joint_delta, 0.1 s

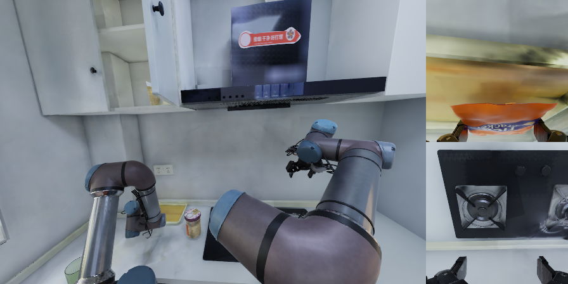R joints 44 -126 111 -95 -70 -40, 377 -371 413, 49 1 -87, 2 100 2, 88. L joints 109 -52 122 -211 -98 7, 596 608 46, 78 11 -62, -14 99 -1, 83. Camera -336 6 731, 98 9 -17, 9 -100 -5

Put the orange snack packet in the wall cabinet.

L500383500617500501499
